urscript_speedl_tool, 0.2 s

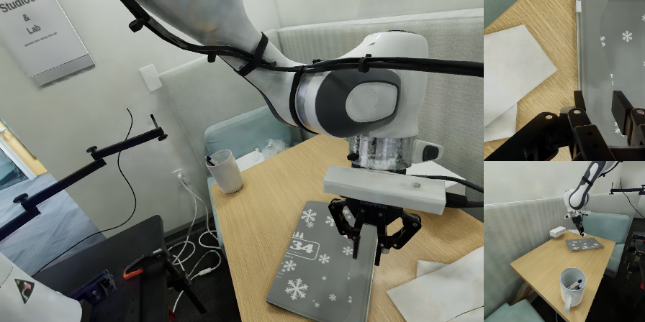R 66 423 296, -32 92 -23, -85 -17 51, 30. Camera 472, -19 48 86, 93 37 0

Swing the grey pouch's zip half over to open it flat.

speedl(in_tool([0.001, -0.019, 0.021, 0.00, -0.01, -0.03]), a=5)
rq_move(169)
